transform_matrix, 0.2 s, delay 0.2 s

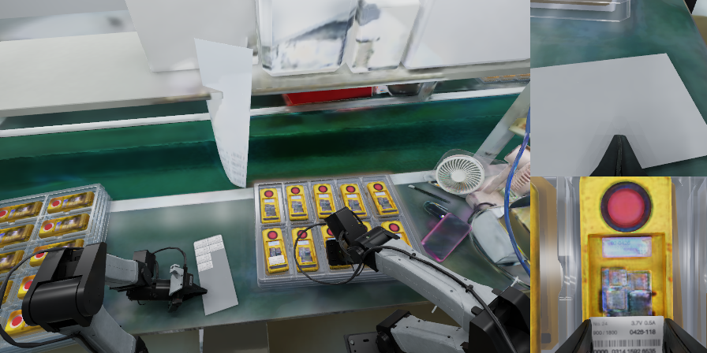R 237 -232 83, 40 -1 -92, -2 -100 0, 43. L 191 176 14, 2 -90 -44, -100 -4 3, 0. Camera -104 -10 847, 65 -4 -76, -9 -100 -3
right matrix: 0.915 -0.016 0.403 0.237 -0.014 -1.000 -0.008 -0.232 0.403 0.002 -0.915 0.083; gripper: 0.043
left matrix: 0.043 -0.999 0.023 0.191 -0.444 -0.040 -0.895 0.176 0.895 0.028 -0.445 0.014; gripper: 0.000

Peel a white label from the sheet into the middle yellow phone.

right matrix: 0.917 -0.016 0.400 0.236 -0.013 -1.000 -0.010 -0.232 0.400 0.004 -0.917 0.078; gripper: 0.039
left matrix: 0.022 -1.000 0.017 0.191 -0.528 -0.026 -0.849 0.183 0.849 0.010 -0.528 -0.002
